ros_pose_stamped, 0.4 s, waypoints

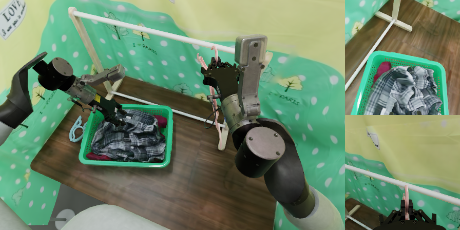R 492 -18 478, 89 42 -16, 43 -90 0, 5. L 395 259 209, 8 -57 -82, -90 -39 18, 44. Camera 126 -18 844, 46 14 -88, 30 -96 0
right_pose: {position: {x: 0.4921, y: -0.0177, z: 0.4781}, orientation: {x: -0.744, y: -0.168, z: -0.631, w: 0.139}}
right_gripper: {position: 0.0051}
left_pose: {position: {x: 0.3950, y: 0.2586, z: 0.2091}, orientation: {x: 0.811, y: -0.503, z: 0.191, w: 0.230}}
left_gripper: {position: 0.0445}

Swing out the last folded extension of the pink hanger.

right_pose: {position: {x: 0.4923, y: -0.0178, z: 0.4773}, orientation: {x: -0.745, y: -0.167, z: -0.630, w: 0.141}}
right_gripper: {position: 0.0000}
left_pose: {position: {x: 0.3715, y: 0.2744, z: 0.2013}, orientation: {x: 0.736, y: -0.642, z: 0.160, w: 0.141}}
left_gripper: {position: 0.0446}
